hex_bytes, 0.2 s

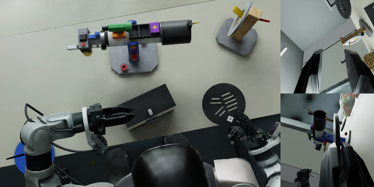R 272 848 118, -47 -13 87, 15 96 22, 5. L -27 761 106, 98 11 18, -19 81 56, 28. Camera 933, 0 98 20, 100 0 0

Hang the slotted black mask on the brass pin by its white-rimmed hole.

6BF6D89B899050C760FFF7FF7FB80880D7FC800AD3
